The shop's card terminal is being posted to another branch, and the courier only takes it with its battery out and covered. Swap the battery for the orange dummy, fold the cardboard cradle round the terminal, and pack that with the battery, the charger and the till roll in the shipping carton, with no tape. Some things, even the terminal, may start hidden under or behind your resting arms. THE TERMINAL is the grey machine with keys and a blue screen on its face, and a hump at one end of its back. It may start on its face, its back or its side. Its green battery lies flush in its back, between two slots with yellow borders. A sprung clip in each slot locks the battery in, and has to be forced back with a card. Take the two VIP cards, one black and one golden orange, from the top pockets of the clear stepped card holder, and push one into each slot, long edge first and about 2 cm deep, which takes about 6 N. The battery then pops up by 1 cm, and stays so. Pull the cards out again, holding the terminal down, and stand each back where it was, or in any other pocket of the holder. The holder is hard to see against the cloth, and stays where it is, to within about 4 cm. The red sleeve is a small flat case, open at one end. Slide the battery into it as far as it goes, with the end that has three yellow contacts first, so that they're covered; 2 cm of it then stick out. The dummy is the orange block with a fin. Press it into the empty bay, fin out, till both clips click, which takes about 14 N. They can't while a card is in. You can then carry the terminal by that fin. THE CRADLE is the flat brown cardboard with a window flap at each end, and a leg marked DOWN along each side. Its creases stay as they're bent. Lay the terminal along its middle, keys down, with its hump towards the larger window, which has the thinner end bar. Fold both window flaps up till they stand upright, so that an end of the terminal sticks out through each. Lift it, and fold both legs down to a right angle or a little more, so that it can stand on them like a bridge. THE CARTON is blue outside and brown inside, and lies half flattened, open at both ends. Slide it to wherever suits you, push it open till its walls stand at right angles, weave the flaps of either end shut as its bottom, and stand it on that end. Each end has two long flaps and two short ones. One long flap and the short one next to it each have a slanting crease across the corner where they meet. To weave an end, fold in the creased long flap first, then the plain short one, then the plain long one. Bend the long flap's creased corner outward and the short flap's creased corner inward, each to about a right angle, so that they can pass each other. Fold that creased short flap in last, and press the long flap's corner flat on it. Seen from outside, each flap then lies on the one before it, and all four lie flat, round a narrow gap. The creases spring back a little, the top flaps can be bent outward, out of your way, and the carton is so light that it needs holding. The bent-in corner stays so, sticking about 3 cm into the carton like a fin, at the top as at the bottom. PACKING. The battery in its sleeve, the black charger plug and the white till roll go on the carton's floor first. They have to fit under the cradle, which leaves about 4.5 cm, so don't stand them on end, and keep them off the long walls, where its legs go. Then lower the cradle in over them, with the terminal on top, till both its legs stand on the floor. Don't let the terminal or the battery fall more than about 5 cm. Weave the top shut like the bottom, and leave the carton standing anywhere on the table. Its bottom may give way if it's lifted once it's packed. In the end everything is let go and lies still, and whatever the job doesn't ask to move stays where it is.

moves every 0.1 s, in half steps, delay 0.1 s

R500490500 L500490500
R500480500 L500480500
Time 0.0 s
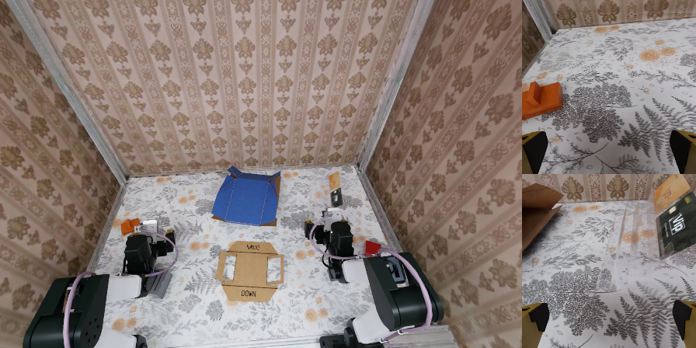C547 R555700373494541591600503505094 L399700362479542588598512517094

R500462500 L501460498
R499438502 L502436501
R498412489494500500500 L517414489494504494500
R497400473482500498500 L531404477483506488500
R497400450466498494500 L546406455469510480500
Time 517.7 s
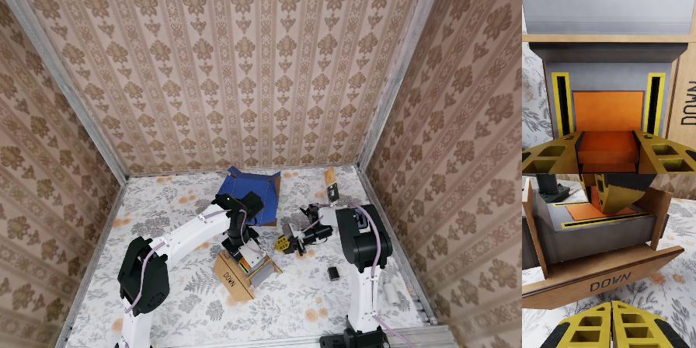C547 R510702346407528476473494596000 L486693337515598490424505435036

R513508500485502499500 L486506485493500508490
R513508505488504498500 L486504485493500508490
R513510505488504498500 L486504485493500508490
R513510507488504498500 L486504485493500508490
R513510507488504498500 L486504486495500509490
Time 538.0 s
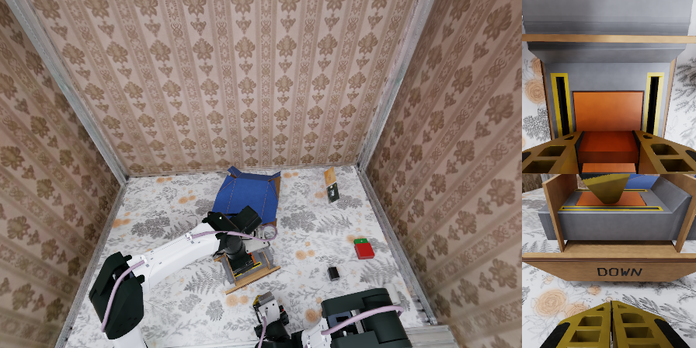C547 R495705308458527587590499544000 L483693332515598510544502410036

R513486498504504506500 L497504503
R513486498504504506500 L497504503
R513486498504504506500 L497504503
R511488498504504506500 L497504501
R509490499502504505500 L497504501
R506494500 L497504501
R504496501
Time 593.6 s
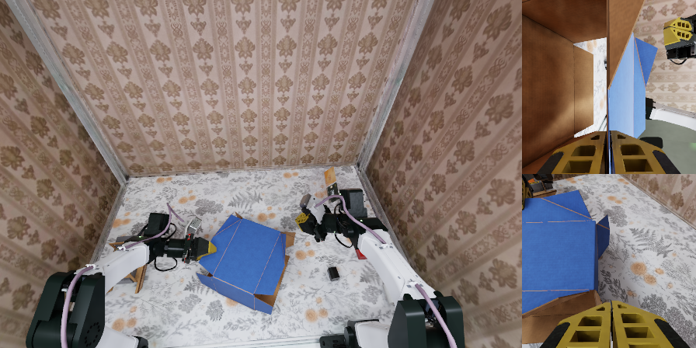C547 R526669354422550538543499590000 L461684337595530507531406488003

R489504494500496506500
R489504494500496506500
R489504494500496506500
R489504494500496506500
R489502494500498506500
R492498497
R496496499
R497496501
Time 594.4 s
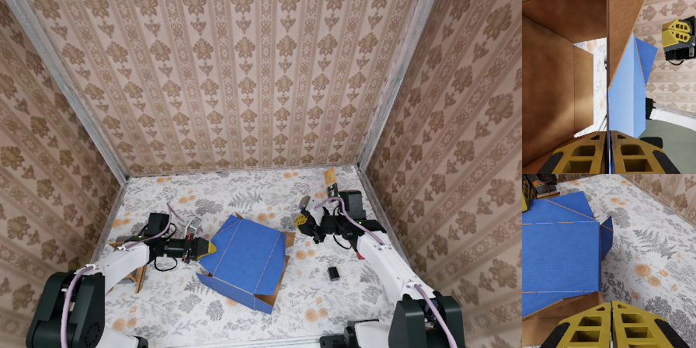C547 R525670353420548537542500591000 L461684337595530507531406488003

hold
hold
R493504502 L492500506
R488508504 L484500509500496500498
R485510507 L476500515500492500498
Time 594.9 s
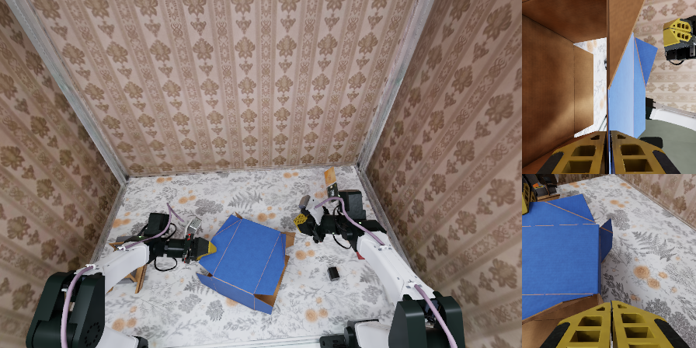C547 R525670354420547537542499591000 L461684337595530507531406488003

R486512510 L469500521500490500498
R486516514 L466498524500488500498
R486522516 L465498526500488500498
R487526519495504496500 L465498526502490501498
R490530522495506496500 L467496527502490501498
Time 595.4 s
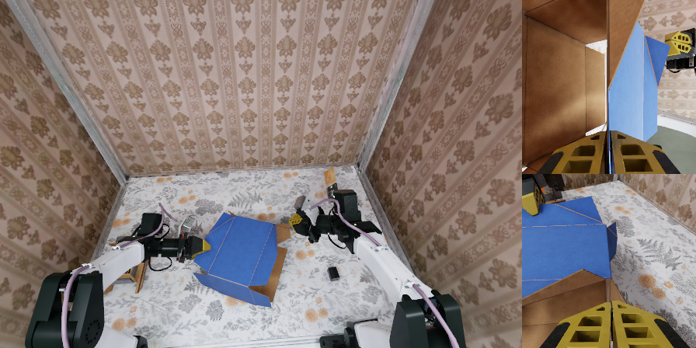C547 R520669353418545536539499592000 L456684339594530513531406490003

R496528522496508494500 L477494522503492499498
R498528523496508494500 L480492520501494498498
R499528521496508494500 L483490519501494498498
R498530523496508494500 L480488520501494498498
R501528522496508492500 L483488517503494499498
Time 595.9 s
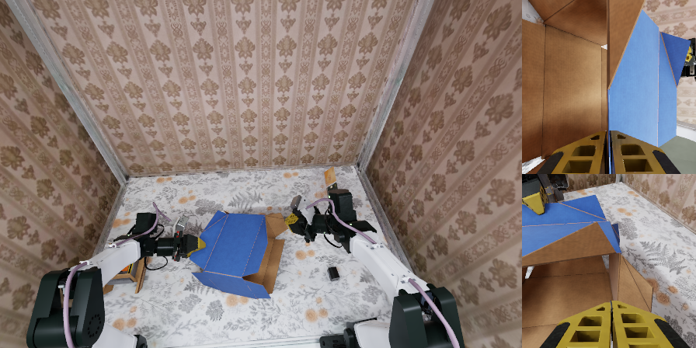C547 R518670354417544535538500592000 L452686341593531517533406492003

R501528522496508492500 L484486520503494497498
R499528521496508492500 L483484519503494497498
R499528521496508494500 L482484521503494497498
R502526520496510494500 L485482518502496494498
R506526519496510492500 L490482516502498494498
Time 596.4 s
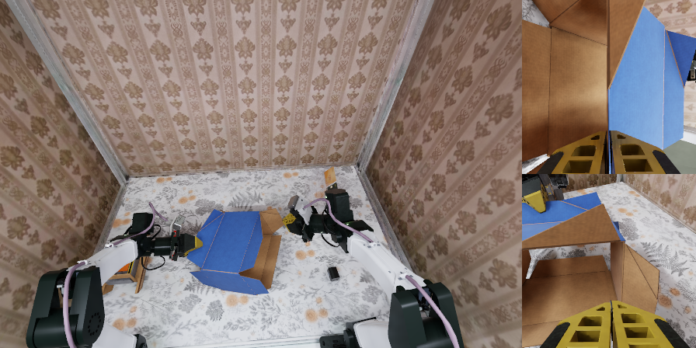C547 R516671355417544534538500592000 L449686343592533520535407493003

R507526517496510492500 L493482513502498494498
R507526517496508492500 L496482511502498494498
R507524515496508492500 L496482511500498494498
R507526515496508494500 L496482511500498494498
R507524515496508494500 L496482511502498494498
R507524515496508492500 L496482511502498494498
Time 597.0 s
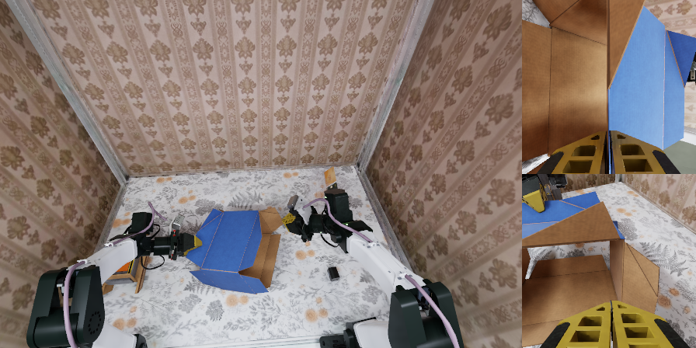C547 R516671355417544535539500592000 L448686343592533520535407493003

R507524515496508492500 L496482511502498494498
R507524515496508492500 L496482511502498494498
R507524515496508492500 L496482511502498494498
R507524515496508494500 L496482511502498494498
R507524515496508494500 L499484510502500494498
R506522513496506494500 L502484505502502494498
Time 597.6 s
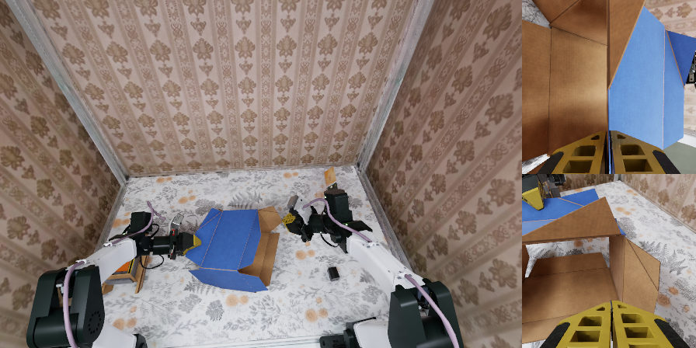C547 R516672356418545536539500592000 L447686344592533522535407494003

R507518511498506495500 L504486501502502494498
R505516510498504495500 L504488499504504495498
R505516510498504495500 L504488499504504495498
R505516510498504495500 L504488499504504495498
R505516510498504495500 L505488498504504495498
R505516510498504495500 L505488498504504495498
